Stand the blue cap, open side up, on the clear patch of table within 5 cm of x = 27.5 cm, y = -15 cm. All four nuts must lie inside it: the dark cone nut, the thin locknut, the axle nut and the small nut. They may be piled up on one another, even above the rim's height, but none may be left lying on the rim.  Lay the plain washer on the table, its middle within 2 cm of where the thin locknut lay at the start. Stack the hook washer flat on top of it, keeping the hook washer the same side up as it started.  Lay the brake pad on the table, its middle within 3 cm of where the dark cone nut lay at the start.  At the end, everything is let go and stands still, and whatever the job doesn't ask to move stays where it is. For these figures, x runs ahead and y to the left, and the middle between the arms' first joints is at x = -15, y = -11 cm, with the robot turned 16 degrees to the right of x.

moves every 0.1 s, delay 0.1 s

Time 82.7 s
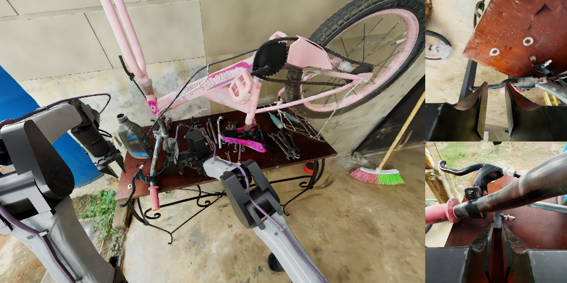C547 R435637336405506470470500595011 L407624326500600501571500570024

hold
R500502499
R500502499
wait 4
R501502501
R503502503500501499491
R503503503
R503504502499501499491
R503504502
R503503502
R503504502
R503504502
R503503502
R503503502
R503503501
R503503501
R502500501
R502497501
R502494501500501500490
R501490501
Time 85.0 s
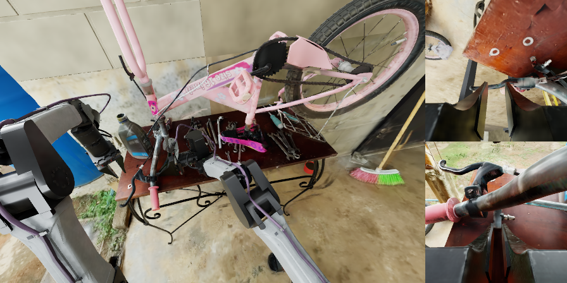C547 R436638336405506470470501595011 L407624326500600501571500570024

R499485501
R499482501
R499480501
R499476501
R498474501502500501491
R498471501503500501491
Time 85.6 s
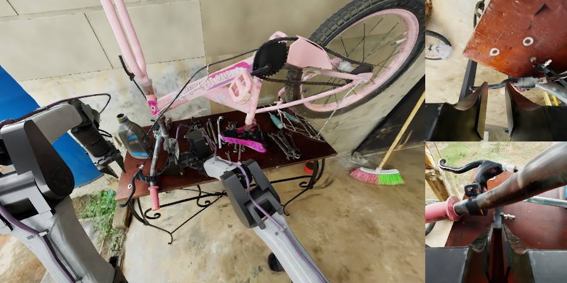C547 R436638336405507470471502596011 L407624326500600501571500570024

R499469502504500502491
R501468504505501502491
R502466505506501503491
R504465507507502504491
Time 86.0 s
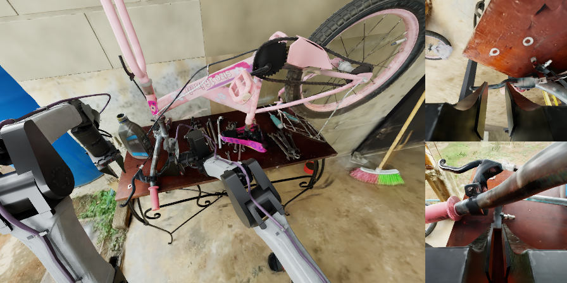C547 R436638336405508471471504596011 L407624326500600501571500570024

R504464508508502505491
R503467508508501505491
R501471508507501504491
R501474508507501504491
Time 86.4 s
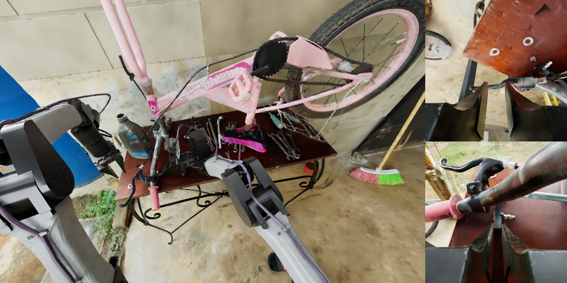C547 R438638336404508472472505596011 L407624326500600501571500570024

R501477508506501504491
R501479507506501504491
R501482507506501503491
R501485507505501503491
R501488507505501503491
R501491506504501503491
R501492506504501502491
R501492506504501502491
R501492506504501503491
R501491506504501503491
R501491506504501502491
R501491506504501503491
R501492506504501502491
R501492506504501502491
R500492504504500502491
R496492500504499502491
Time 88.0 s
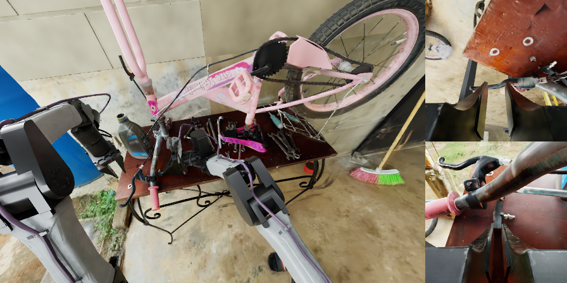C547 R439638338404508473474505596011 L407624326500600501571500570024

R493492497504499502491
R492492496504498502491
R494492497503499502491
R495493497503499502491
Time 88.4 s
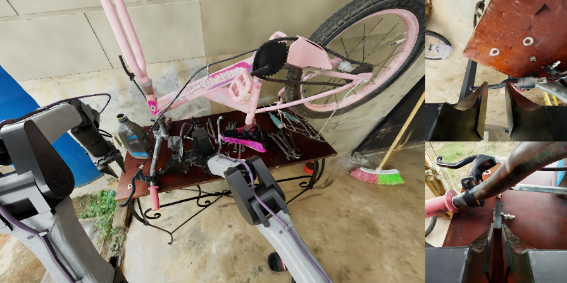C547 R440638339404508474475504597011 L407624326500600501571500570024

R495493497503499502491
R496495497
R496496497
R497497497
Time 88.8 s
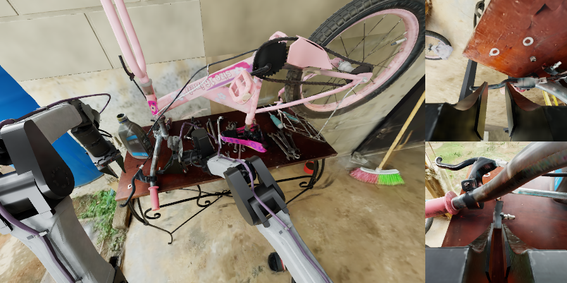C547 R439637338404507474474501597011 L407624326500600501571500570024

R499497498
R500497500
R501497501
R500496501
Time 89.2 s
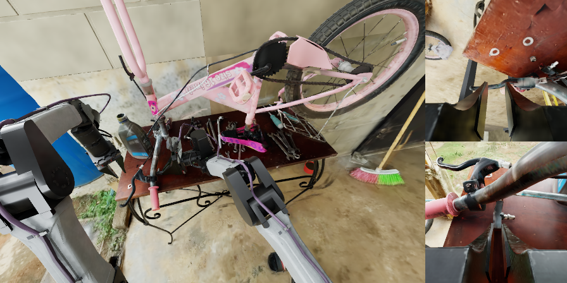C547 R439638338404507474474501596011 L407624326500600501571500570024

R500496501
R500496501
R500496501
R500496501
R500498501
R499499501
R499501501
R499503500
R499505501
R499506501
R499508501
R499510500
R499510500
R500510500
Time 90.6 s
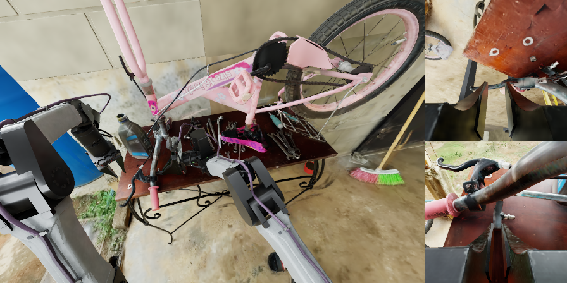C547 R439637338404507474474501596011 L407624326500600501571500570024

R500511500
R500511500
R500511500
R500511500
R500511500
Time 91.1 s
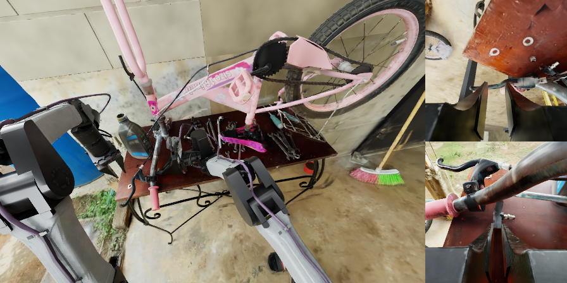C547 R439637338404507474474500596011 L407624326500600501571500570024

R500510500
R500500500
R500500500500500500491
hold
